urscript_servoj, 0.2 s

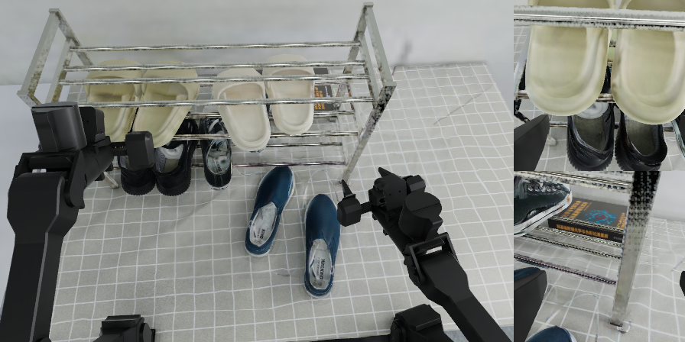R joints 15 49 28 1 -1 -3, 311 -212 184, 91 25 -33, 28 -96 5, 86. L joints 1 71 79 -49 0 -1, 350 302 306, 76 1 -65, 2 -100 1, 86. Camera -20 37 864, 47 -2 -88, -4 -100 0
servoj([0.2607, 0.8471, 0.4878, 0.0236, -0.0087, -0.0510]) # right
rq_move(0) # right
servoj([0.0112, 1.2373, 1.3864, -0.8538, -0.0053, -0.0134]) # left
rq_move(0) # left

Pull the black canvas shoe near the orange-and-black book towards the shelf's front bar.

servoj([0.2720, 0.8640, 0.4801, 0.0605, -0.0041, -0.0462]) # right
